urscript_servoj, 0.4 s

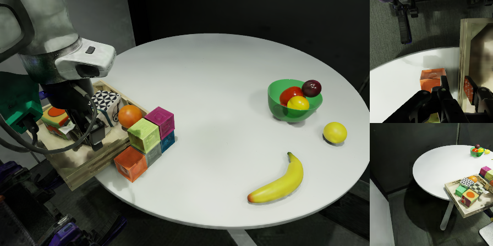R joints 23 -7 -34 -167 -13 161 10, 340 -50 137, 0 -1 -100, 15 99 -1, 28. Camera 202 -407 492, 57 45 -69, 60 -80 -3
servoj([0.3957, -0.1142, -0.5964, -2.9060, -0.2207, 2.8077, 0.1747])
rq_move(174)

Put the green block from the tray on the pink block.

servoj([0.5081, -0.0697, -0.5006, -2.8207, -0.0870, 2.7561, 0.5123])
rq_move(147)
